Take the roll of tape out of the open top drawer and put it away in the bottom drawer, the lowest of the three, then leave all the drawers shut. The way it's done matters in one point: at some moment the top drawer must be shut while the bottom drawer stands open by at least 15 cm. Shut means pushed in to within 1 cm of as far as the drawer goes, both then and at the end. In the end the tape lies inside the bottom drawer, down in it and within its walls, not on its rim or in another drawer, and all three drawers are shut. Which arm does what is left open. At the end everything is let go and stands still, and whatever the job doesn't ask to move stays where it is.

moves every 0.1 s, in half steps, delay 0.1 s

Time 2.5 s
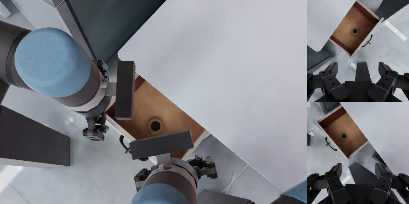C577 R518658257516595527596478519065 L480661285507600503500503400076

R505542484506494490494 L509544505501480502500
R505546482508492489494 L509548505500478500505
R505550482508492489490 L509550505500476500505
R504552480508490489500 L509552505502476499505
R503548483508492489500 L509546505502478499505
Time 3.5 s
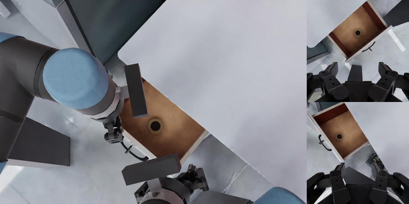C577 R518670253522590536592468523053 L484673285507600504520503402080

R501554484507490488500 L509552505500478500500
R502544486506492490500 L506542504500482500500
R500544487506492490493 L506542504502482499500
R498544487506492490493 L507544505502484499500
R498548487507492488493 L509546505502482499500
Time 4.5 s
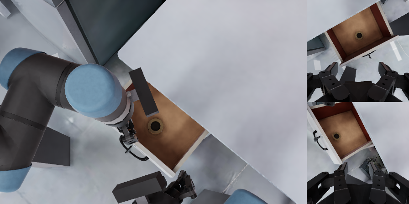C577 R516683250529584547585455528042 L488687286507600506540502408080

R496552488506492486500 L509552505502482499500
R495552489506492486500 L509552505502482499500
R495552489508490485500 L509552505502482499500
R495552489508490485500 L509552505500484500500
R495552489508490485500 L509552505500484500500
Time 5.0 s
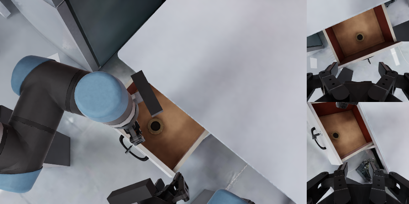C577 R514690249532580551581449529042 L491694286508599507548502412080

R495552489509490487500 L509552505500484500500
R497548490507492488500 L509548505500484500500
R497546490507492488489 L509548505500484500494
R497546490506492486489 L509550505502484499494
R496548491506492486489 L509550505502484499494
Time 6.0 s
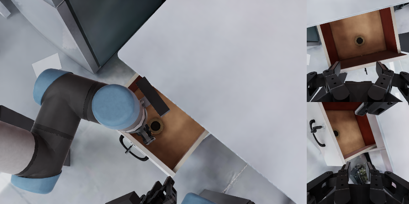C577 R512704247537571560571437531031 L495707286509599508560501420070

R492546493507492488492 L506548504500486500500
R492546493506492486492 L509548505502486499500
R490546494506492486492 L509548505502486499500
R490546494506492486490 L511550504502486499500
R490546494506492486500 L511550504502486499500
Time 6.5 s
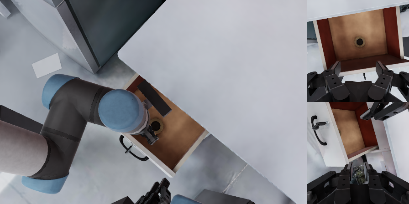C577 R510710246539567563565431532023 L496714286508599509566501425070

R490548494506492486500 L513550503499486498500
R492548493508492485500 L513550503499486498500
R492546493506492486500 L511546504499486498500
R492544493506492486495 L509548505500488500500
R492544493506492486495 L508548503502490499500
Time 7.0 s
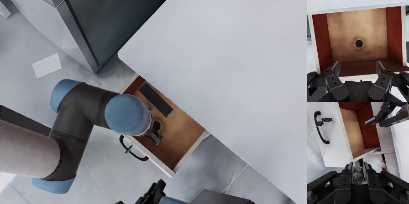C577 R509717246541562567559426532021 L498721286509599509571500429070

R492546493506492486495 L506550504502490499500
R492546493506494486490 L506550504502492499500
R492548493506494486500 L505550502500492500500
R492548493506494486500 L505550502500492500500
R492548493506492486500 L505552502500492500500
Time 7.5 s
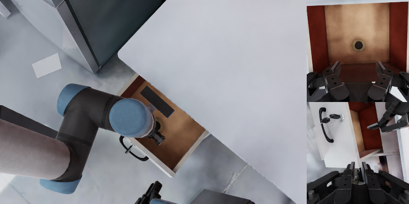C577 R507724245543556571553421531013 L500728287509599510574500433070

R493544495506492486504 L504548503500492500500
R493544495506492486496 L502548504
R493544495505494484500 L500548504
R492546493505494484500 L500550504
R492546493505494484493 L500552504
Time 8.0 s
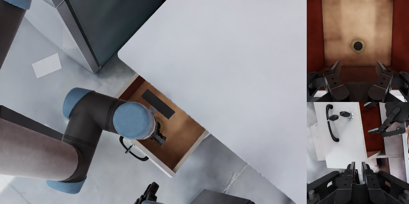C577 R505731244544551574545416530007 L501736287509599510576500435070

R494548492505494484500 L500552504
R494548492505492484500 L498552505
R494548492505492484500 L498552505
R494544492505494484500 L498548505
R495542494505494487493 L499546507
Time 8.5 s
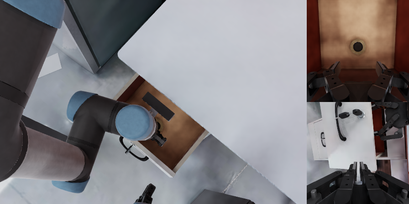C577 R503738243545546577539413529007 L501742287509599510576500435070

R495538494505494487493 L502542508
R496536496505496487493 L502538508
R496532496504496489493 L502536508
R497530495504496489500 L502532508
R497526495504496489500 L502530508
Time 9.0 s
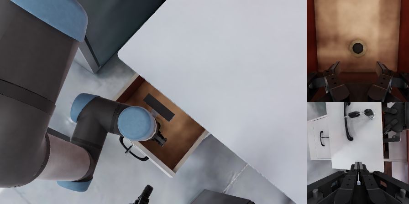C577 R502744242546541579532410528001 L502749287509599510576500436070

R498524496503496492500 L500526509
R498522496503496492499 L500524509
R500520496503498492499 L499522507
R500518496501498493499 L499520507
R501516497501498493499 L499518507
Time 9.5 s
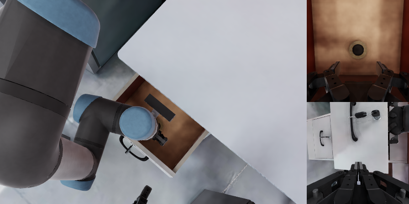C577 R501747242546538580529408527001 L502752288509599510576500436070

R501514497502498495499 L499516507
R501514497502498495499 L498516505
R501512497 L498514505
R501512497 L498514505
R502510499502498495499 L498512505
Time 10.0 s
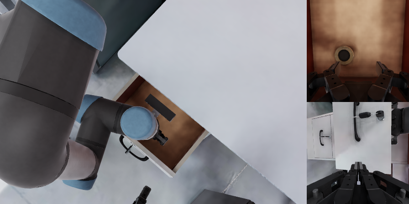C577 R500749242546537581526407527001 L503754289509599510576500436070

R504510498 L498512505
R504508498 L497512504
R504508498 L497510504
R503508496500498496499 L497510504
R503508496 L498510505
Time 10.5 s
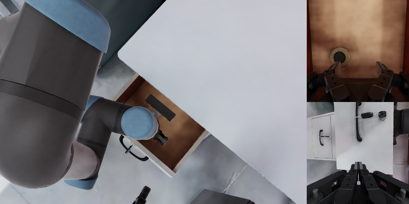C577 R500750242546536581525407527001 L503756289509599510576500436070

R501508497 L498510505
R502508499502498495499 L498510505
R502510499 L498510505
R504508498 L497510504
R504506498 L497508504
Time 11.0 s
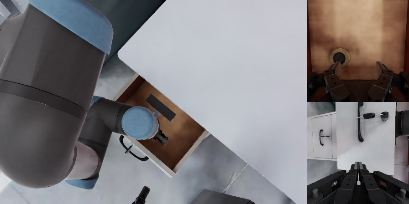C577 R500751241546535581524406526001 L503757289509599510576500436070

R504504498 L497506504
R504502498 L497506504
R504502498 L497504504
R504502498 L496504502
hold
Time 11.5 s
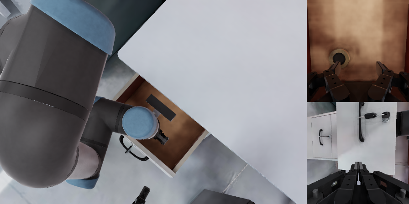C577 R500752241547534582523406526001 L503757289509599510576500436070

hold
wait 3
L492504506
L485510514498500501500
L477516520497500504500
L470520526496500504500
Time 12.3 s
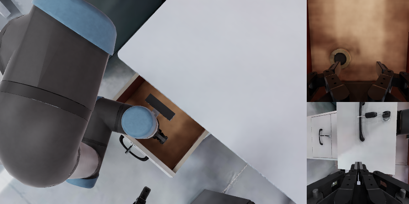C577 R500752241547534582522406526001 L502758290509599510577500436070

L470522526496500504500
L469522527496500504500
L469524527496500504500
L467524528494500505500
L467524528494500505500
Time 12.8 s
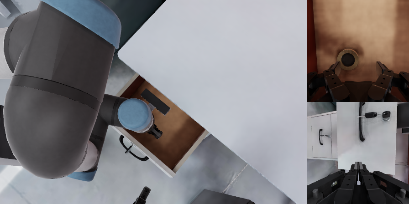C577 R500752241546534582522406526001 L497762294506600508577500436070

L469522527496500504500
L477528520
L483536515
L491542509
L496546506
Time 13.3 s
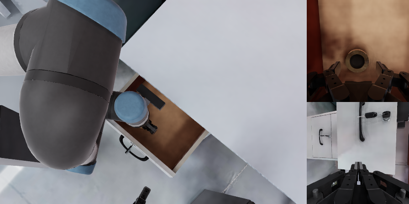C577 R500752241546534582522406526001 L494765297504600506577500436070

L500536504
L501528502
L503518501
L503508501500502500491
L502500499500502500491
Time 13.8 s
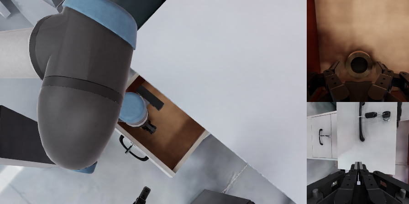C577 R500752241546534582522406526001 L493771298504600506577501436070

L502494499500502500460
L502492499500500500460
L502488499500500500460
L502486499499500498460
L502482499499500498460
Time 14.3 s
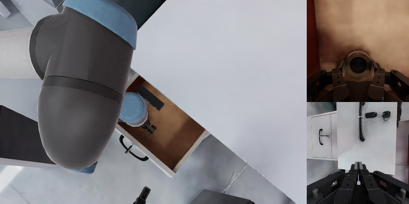C577 R500752241546534582522406526001 L493770298504600506576501435048

L502480499499500498460
L496440491500500500460
L492404484
L485370474
L480348468
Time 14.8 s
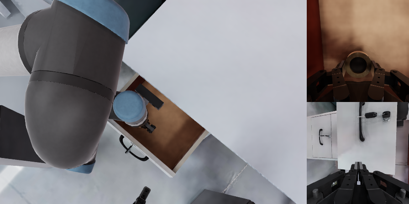C577 R500752241546534582522406526001 L493764297504600505576500436048

L481336471
L484330477
L488326484
L493324490
L495366494
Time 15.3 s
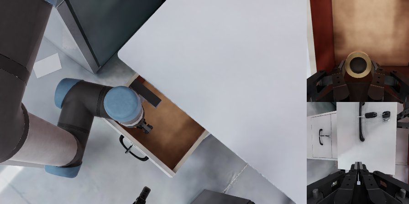C577 R500752241547534582522406526001 L491740294504600505577501436048

L496408496
L496446497
L498472496
L499486498
L501492497
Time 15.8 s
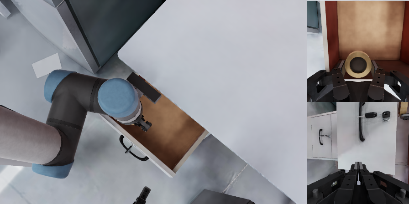C577 R500752241547534582522406526001 L490727293504600505577501436048

L501496497
hold
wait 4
R495506509499502498499 L491502509
R488510517499504498499 L482502518
R483516524498506496499 L472502525
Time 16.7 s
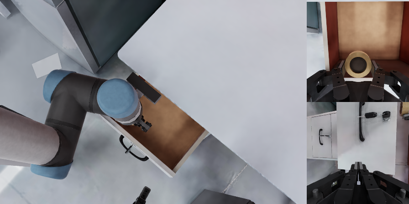C577 R500752241547534582522406526001 L490726293504600506576501435048

R481522529500508496499 L469502531
R478524533500508496499 L466500535
R478526533500508496499 L464500536
R477526534500508496499 L464498536
R481524529500506496499 L469498531
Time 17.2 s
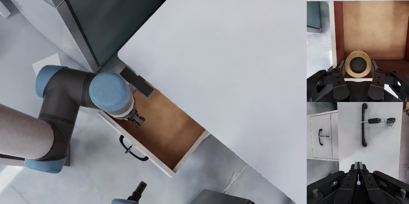C577 R497754245550533580522406526001 L485727297504600506576501435048

R482524531500508496499 L469498531
R480526532500508496499 L469498531
R480526532500508496499 L468500534
R478528533498508496499 L466500535
R478528533498508496499 L464500536
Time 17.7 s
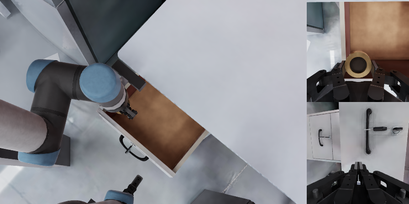C577 R493758251555533577521406525001 L480727302504600506576501435048

R478528533498508496499 L464500536
R479528535500508496499 L464498536
R482526531500506496499 L467498532
R482526531500508496499 L467498532501500497490
R480526532500508496499 L467498532
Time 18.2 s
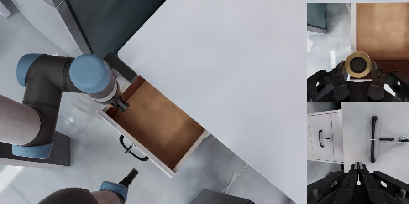C577 R490761255558532575521405524001 L475727307504600506576501435048

R480526532500508496499 L468500534
R478528533500508496499 L466500535
R478528533500508496499 L464500536
R478528533500508496499 L464500536
R478528533500508496499 L464498536
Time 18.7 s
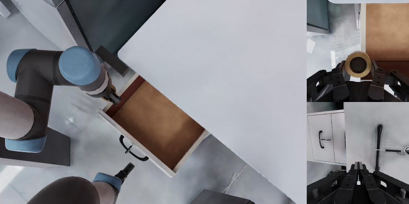C577 R486765260562531572520405524001 L469727312505600506576501435048

R481526529500508496499 L467498532
R485524532498506496499 L467498532
R489524532498506496499 L467500532
R491524536498506496499 L465500533
R494524537500506496499 L466500535
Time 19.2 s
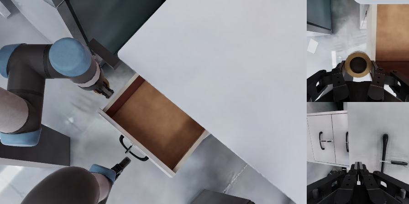C577 R484768265565531569520405523001 L464727317505600506576501435048

R494524538500506496499 L464500536
R495524540500506496499 L464500536
R495524540501508497499 L464500536
R495522536501506497499 L467500532
R504518536 L476500523
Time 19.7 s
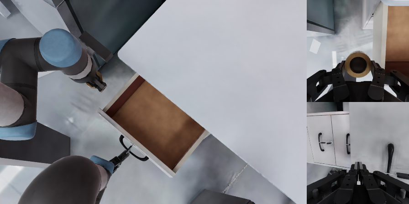C577 R482770270568530567519405523001 L459727321505600506576500435048

R515514535 L483500515
R522510536 L491500509
R529508537 L496500504
R534506537
R536506536
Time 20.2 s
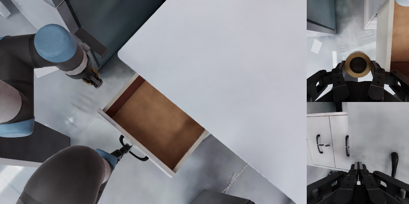C577 R484772276569529566520404522001 L457727323505600506576500435048

R536506538
R533506531
R533506531
R533504531
R536504531
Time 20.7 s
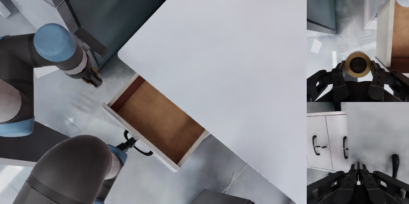C577 R488772281569529566520404522001 L457727323505600506576500435048

R537504533
R537504535
R537504535
R537504535
R533504531
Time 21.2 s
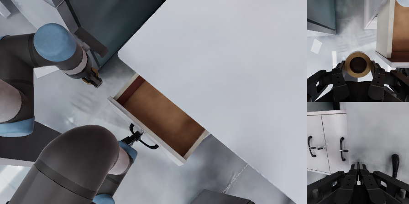C577 R493772287569529566520404522001 L457727323505600506576500435048

R533506531
R535506530
R536506531
R537504533
R539504534
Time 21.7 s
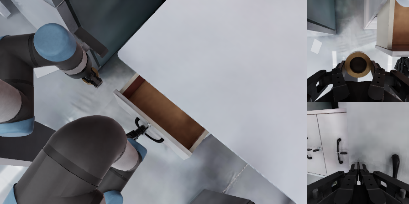C577 R497772292569529566520404522001 L457727323505600506576500435048

R539504534
R539504534
R534504528
R534504528
R534504528
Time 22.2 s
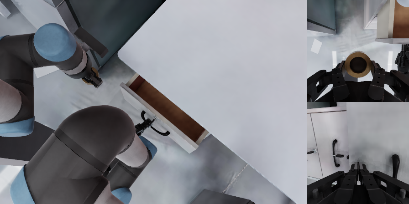C577 R501772297569529566520404522001 L457727323505600506576500435048

R535504530
R537504533
R538504532
R538504532
R537504533
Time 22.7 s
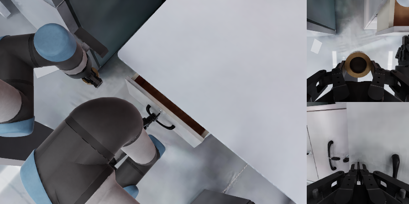C577 R506772303569529566519404522001 L457727323505600506576500435048

R532504529
R529504528
R528504524
R527504522
R524506522
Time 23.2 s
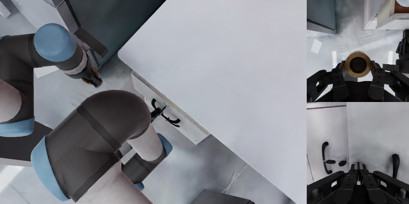C577 R510772307569529566519404522001 L457727323505600506576500435048

R523506520
R521506516
R519504515
R518504514
R517504512
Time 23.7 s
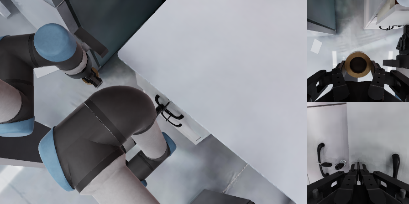C577 R513772310569529566519404522001 L457727323505600506576500435048

R516504510
R513506509
R513506509
R512506507
R512506505
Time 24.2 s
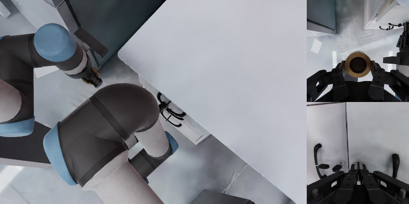C577 R515772312569529566519404522001 L457727323505600506576500435048

R510506506
R509506505
R509506505
R509506505
R509506505
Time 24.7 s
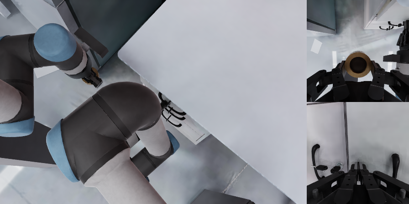C577 R516771314569529566519404522001 L457727323505600506576500435048

R508506503
R508506503
R508506503
R509506505
R509506505
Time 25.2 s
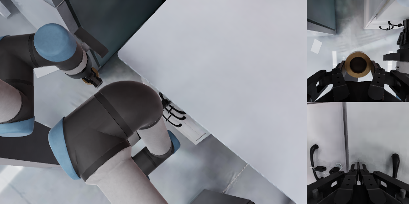C577 R516771314569529566519404522001 L457727323505600506576500435048

R508506503
R507506501
R504506500
R504506498
R503506496
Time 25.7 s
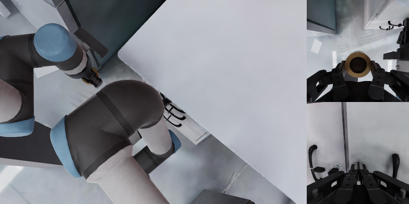C577 R517772315569529566519404522001 L457727323505600506576500435048

R503504496
R501502497
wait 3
R501500502
R502500504
R503500505
R503500505
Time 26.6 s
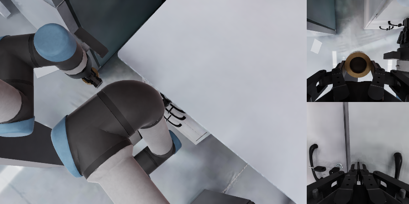C577 R518772315569529566519404522001 L457727323505600506576500435048

R505500506
R505500506
R505500506
R505500506
R505500506
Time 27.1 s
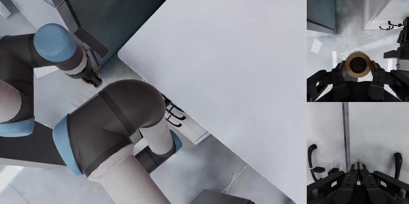C577 R518772316569529566519404522001 L457727323505600506576500435048

R505500506
R506500508
R506500508
R506500508
R506500508
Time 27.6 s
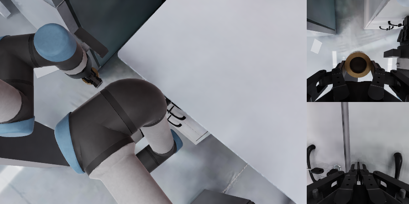C577 R519772317569529566519404522001 L457727323505600506576500435048

R505500506
R505500506
R505500506
R505500506
R506500508
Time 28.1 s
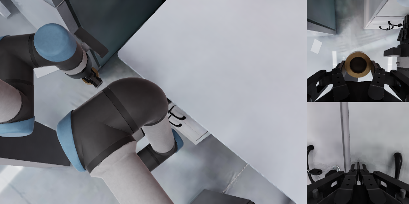C577 R520772317569529566519404522001 L457727323505600506576500435048

R500500500
hold
R499500498
R497498499
R497496499
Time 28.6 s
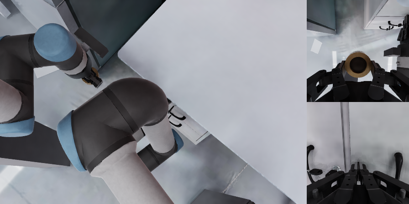C577 R520773317569529566519404522001 L457727323505600506576500435048

R495502489498498501499 L500510500
R490506480497498504499 L500522500
R486512471496496504499 L500532500
R483516466496496506499 L500540500
R481516462496494506499 L500542500
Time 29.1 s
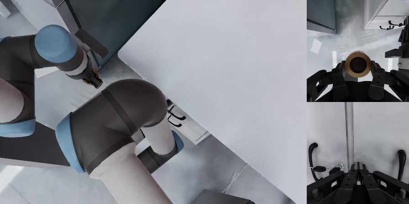C577 R519774315569530566520405523001 L457729323505600506576500435048

R481518462495494507499 L500544500
R481518461495494507499 L500546500
R482518460495496507499 L502544499
R485524465496494506514 L502544499
R488528470496494506500 L502546499
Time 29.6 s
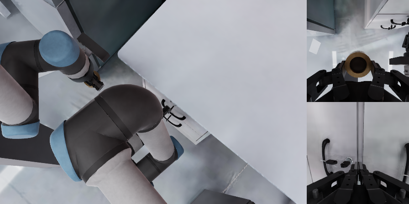C577 R517778309566535567523406527001 L457736323505600506576500435048

R489532474498492505500 L502546499
R494538474498492505500 L502546499
R495542476498492505489 L502548499
R495542476498492505489 L504548498
R495544476498490505489 L504548498
